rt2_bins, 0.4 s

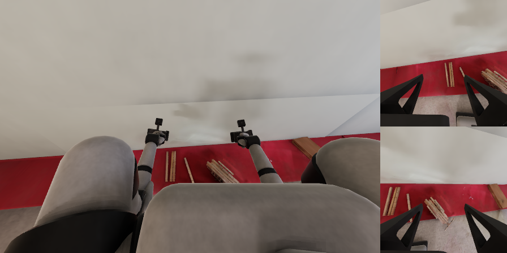R 587 -289 804, 75 -15 -65, -1 -98 21, 89. L 594 275 806, 74 11 -66, -1 -99 -17, 89. Base. Camera 65 60 1422, 70 0 -72, 0 -100 0

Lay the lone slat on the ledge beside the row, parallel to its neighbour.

0 128 128 128 128 128 128 2 128 128 128 128 128 128 2 143 125 130
